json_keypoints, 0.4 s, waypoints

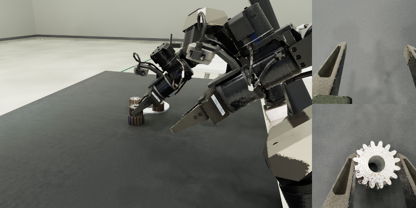R 385 65 46, 74 20 -64, 26 -97 0, 44. L 187 330 146, 81 -3 -58, -5 -100 -2, 66. Camera 99 760 332, 29 -90 -34, -95 -30 0
{"right": {"points": [296.4, 40.6, 123.6, 376.8, 95.5, 46.4, 393.5, 33.6, 46.5]}, "left": {"points": [88.9, 334.1, 215.5, 184.3, 287.4, 145.1, 188.9, 373.2, 146.8]}}

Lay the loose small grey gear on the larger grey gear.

{"right": {"points": [297.0, 41.1, 127.1, 375.9, 103.2, 50.2, 396.3, 26.3, 50.2]}, "left": {"points": [88.2, 334.1, 214.6, 184.2, 287.5, 144.9, 188.6, 373.2, 146.5]}}
